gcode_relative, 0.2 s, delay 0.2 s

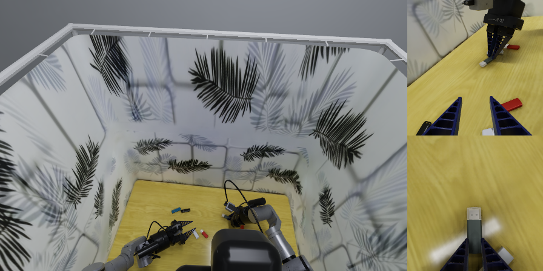R 443 -80 18, 26 52 -82, 89 -45 0, 17. L 364 126 96, 52 -82 -22, -85 -48 -22, 36. Camera -49 74 1251, 68 1 -73, 3 -100 2

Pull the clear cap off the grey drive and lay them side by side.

T1 G91 G1 X-8.4 Y20.4 Z17.7 A-2.5 B-1.0 C6.7 S0.0
T2 G91 G1 X13.9 Y-14.6 Z-0.1 A2.5 B0.5 C-7.6 S35.9
